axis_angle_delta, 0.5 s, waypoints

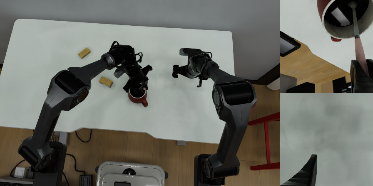R 393 -231 128, 17 0 -99, -1 -100 0, 99. L 307 -38 151, -29 -37 -88, 74 -67 4, 12. Camera -26 -32 1151, 30 1 -95, 7 -100 1

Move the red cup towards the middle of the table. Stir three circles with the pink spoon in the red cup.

right position: 0.0 0.0 0.0; rotation: 0.05 -0.78 -0.63 0.4; gripper: 10.0
left position: -3.0 1.1 -1.7; rotation: 0.22 -0.33 -0.92 40.4; gripper: 0.0
